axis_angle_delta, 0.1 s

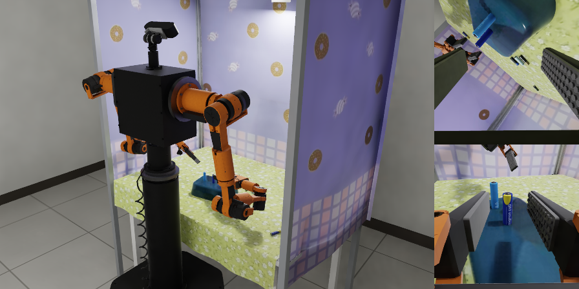R 376 -16 118, 25 95 -17, 97 -26 0, 38. L 424 182 136, 0 -87 -50, 72 34 -60, 71. Camera -993 -1146 938, 72 60 -34, 64 -77 0

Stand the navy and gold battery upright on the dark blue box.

right position: 0.2 -0.9 0.7; rotation: -0.54 0.46 0.70 3.5; gripper: 4.1
left position: 0.2 0.1 0.1; rotation: -0.47 0.09 0.88 0.4; gripper: 7.3
